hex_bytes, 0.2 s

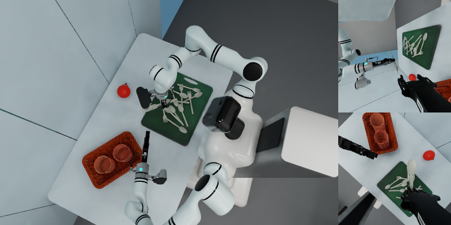R -34 1050 358, -1 100 0, -32 0 95, 9. L -109 1053 189, 5 29 95, -20 94 -28, 62. Camera 1312, 0 96 29, 100 0 0

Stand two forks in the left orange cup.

8017FF8057E77F7D40FFF8008008008008008000EC
